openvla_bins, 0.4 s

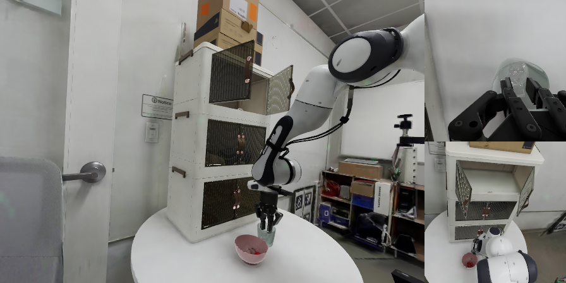R 233 374 731, -6 100 2, 57 5 -82, 28. Camera 442, 7 -100 -2

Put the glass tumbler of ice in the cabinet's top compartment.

131 125 124 128 128 128 81
